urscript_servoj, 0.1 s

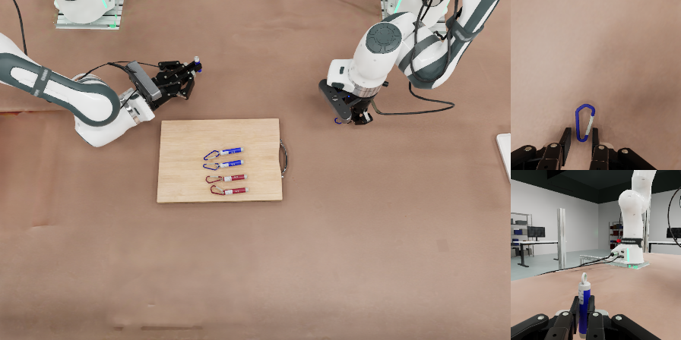R joints -39 66 53 -129 30 122 -143, 256 -146 87, -63 77 0, 77 63 -1, 13. L joints 5 17 -33 -148 29 159 4, 366 286 12, 0 0 -100, -87 -50 0, 27. Camera 872 23 1030, -32 0 -95, -1 100 0
servoj([-0.6727, 1.1564, 0.9286, -2.2565, 0.5300, 2.1293, -2.4923]) # right
rq_move(218) # right
servoj([0.0896, 0.3033, -0.5823, -2.5756, 0.5038, 2.7718, 0.0752]) # left
rq_move(177) # left

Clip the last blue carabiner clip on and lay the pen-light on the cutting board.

rq_move(255) # right
servoj([0.0903, 0.3058, -0.5889, -2.5675, 0.4961, 2.7595, 0.0796]) # left
rq_move(178) # left
